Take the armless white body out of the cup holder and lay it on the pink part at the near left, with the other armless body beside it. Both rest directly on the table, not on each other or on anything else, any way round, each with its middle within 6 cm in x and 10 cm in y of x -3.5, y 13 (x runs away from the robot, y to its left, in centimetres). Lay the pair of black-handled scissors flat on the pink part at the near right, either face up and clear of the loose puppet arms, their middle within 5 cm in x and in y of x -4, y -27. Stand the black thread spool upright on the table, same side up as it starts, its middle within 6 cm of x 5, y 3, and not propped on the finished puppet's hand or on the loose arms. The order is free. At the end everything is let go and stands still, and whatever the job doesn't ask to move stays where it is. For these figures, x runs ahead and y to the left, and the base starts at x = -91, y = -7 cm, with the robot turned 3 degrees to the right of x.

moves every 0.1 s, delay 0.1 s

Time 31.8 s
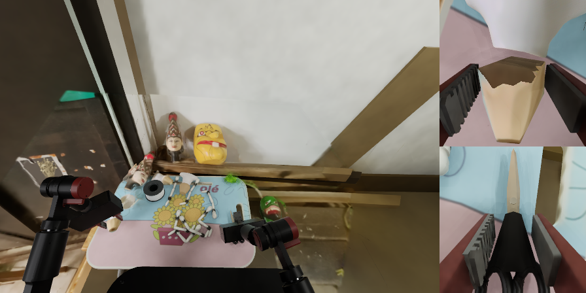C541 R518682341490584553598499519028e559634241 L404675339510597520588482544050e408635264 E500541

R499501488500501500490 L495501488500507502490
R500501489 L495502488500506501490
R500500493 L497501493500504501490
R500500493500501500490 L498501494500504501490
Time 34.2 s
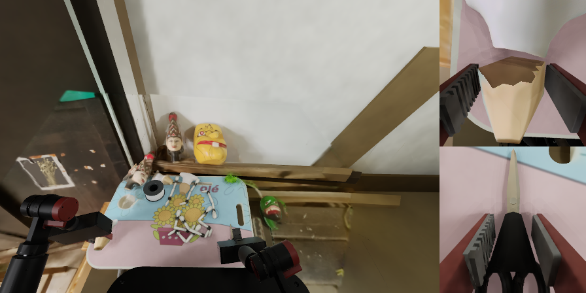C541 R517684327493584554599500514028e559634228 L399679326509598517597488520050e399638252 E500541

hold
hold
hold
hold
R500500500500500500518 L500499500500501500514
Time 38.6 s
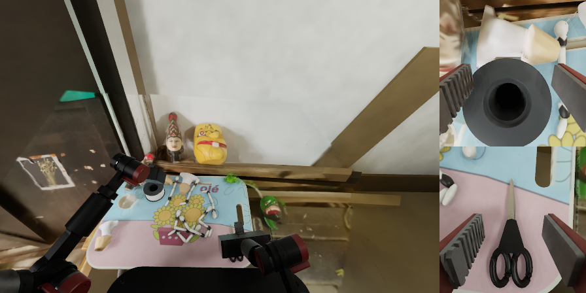C541 R517671327493584554599500513045e555633229 L433669386509587548599499483062e407624286 E500541

L504503510500514500500
L503502507500510500500
L501503505500505500500
L501506503
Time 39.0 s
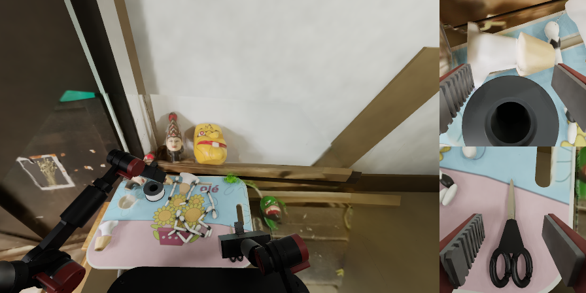C541 R517671327493584554599500513045e555633229 L435671390517587546594499467062e403622289 E500541

L500508501
L500507499500499500500
L499506498500497500500
L497503493500493500500
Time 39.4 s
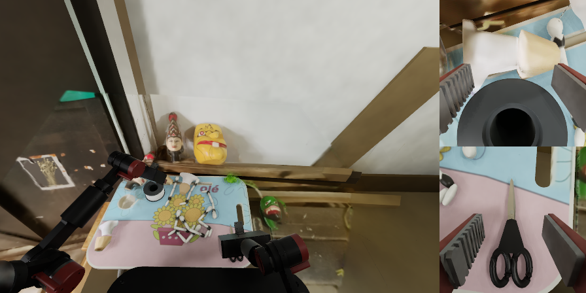C541 R517671327493584554599500513045e555633229 L435673390517587546594499467062e403622289 E500541

L496501489500490500500
L496501488500488500500
L496501487500487500500
L496501487500488500500
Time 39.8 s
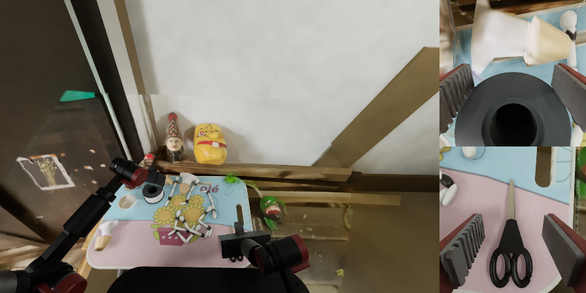C541 R517671327493584554599500513045e555633229 L432674386509587548599499483062e406625284 E500541

L496501487500488500500
L496501487500487500500
L496501487500487500500
L497500486500487500500
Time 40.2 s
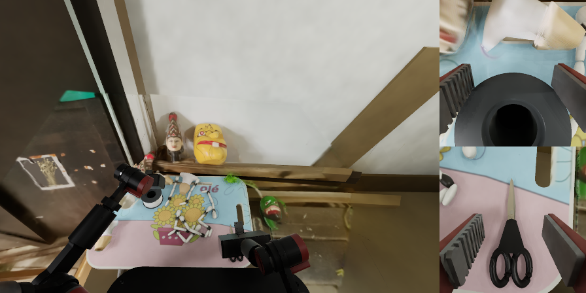C541 R517671327493584554599500513045e555633229 L430674381499587550600499503062e411628279 E500541

L498501486499487500500
L499501488499490500500
L500500489500493501500
L501500488500494501500
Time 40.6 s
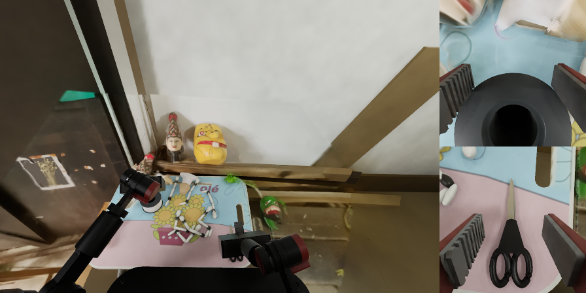C541 R517671327493584554599500513045e555633229 L430674375490587548598500520062e417630275 E500541

L502500487500495500500
L503501487500495500500
L503501487500495500500
L504500487500495500500
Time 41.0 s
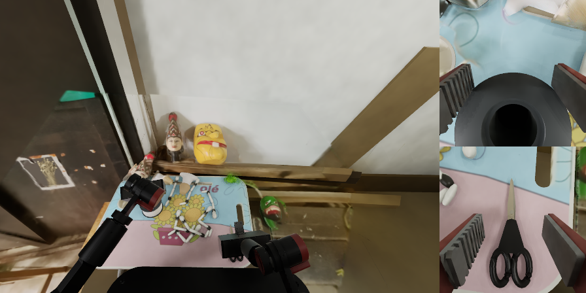C541 R517671327493584554599500513045e555633229 L430674370486587548596500528062e420631271 E500541

L504501487499495500500
L502501492
L502500494500498500500
L502500492500497500500
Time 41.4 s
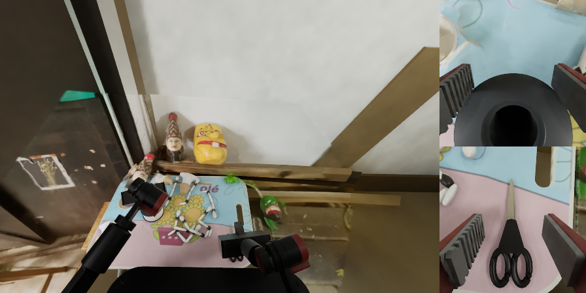C541 R517671327493584554599500513045e555633229 L432674366483587546594500534062e423631268 E500541

L503500491500497500500
L503499492500497500500
L502499493500497500500
L502499494500497500500
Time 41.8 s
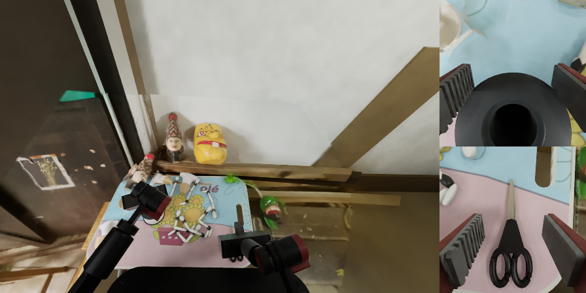C541 R517671327493584554599500513045e555633229 L433674362481587546592500538062e425632266 E500541

L501500495
L501494499
L500489501
L500487502
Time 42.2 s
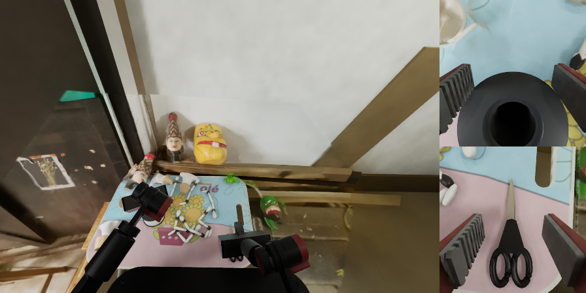C541 R517671327493584554599500513045e555633229 L433672361480587545591500541062e426632265 E500541

L500487502
L500492501
L501498500
hold
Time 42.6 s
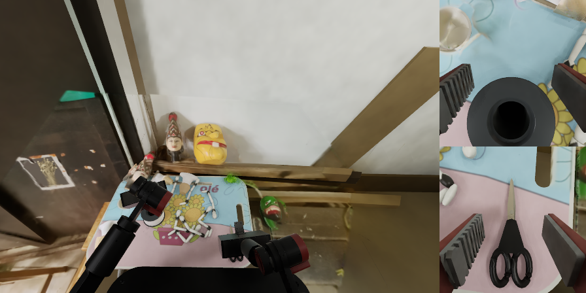C541 R517671327493584554599500513045e555633229 L433668362480587545591500541062e427631267 E500541

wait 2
L499500504500498499500e500498504
L499503515500493495500e499494514
L499505529500488490500e498487526
L500505538500483486500e498481535
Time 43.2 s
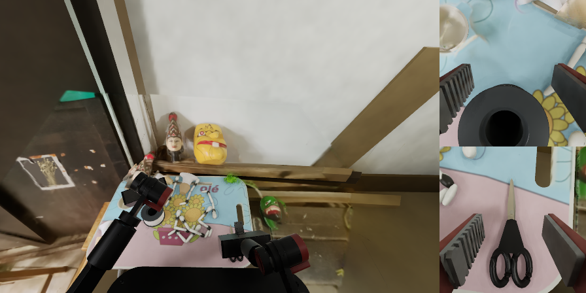C541 R517671327493584554599500513045e555633229 L433669366481588543588495548062e427628272 E500541

L502503542499479483500e498475540
L505500541498478481500e499470541
L509495537498477479500e499469538
L512492531498479480500e499471531
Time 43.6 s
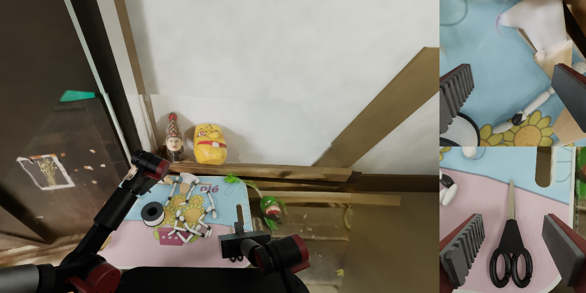C541 R517671327493584554599500513045e555633229 L435671382493593536563476574062e426618287 E500541

L512491523498484484500e499476523
L509493513499491490500e499485514
L503497505500497496500e500494505
hold
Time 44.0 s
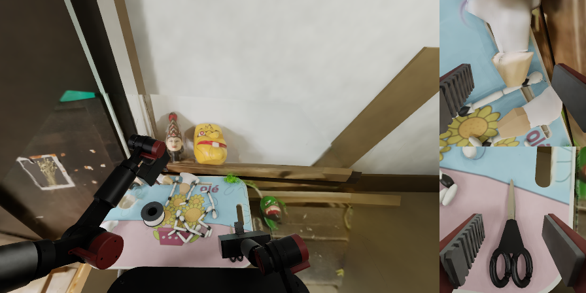C541 R517671327493584554599500513045e555633229 L439668390505594534542467585062e426609296 E500541

hold
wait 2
L500505502
L501510504499499500500
L501506502
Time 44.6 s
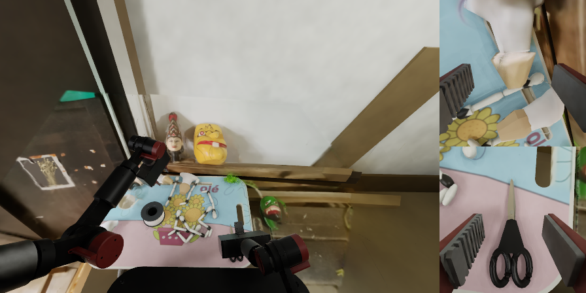C541 R517671327493584554599500513045e555633229 L440671391505594533541468585062e426609296 E500541

L500505502
L500508503
L501507503
L500506503
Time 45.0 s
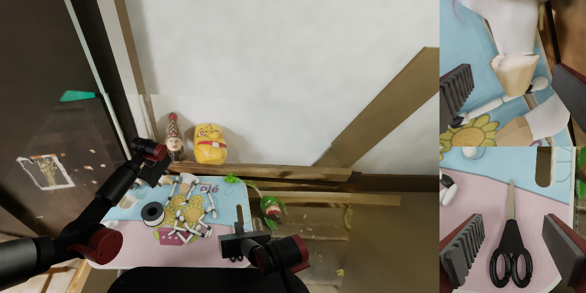C541 R517671327493584554599500513045e555633229 L440674392505594533541468586062e426608298 E500541

L500506502
L500505502
L500505502
L500504502
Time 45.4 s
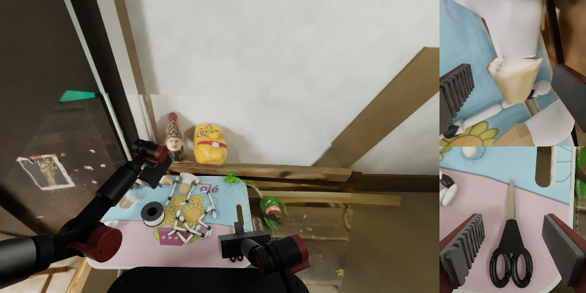C541 R517671327493584554599500513045e555633229 L440676393505594533541468586062e425607298 E500541

L500504502
L500504502
L500503502
L500503502
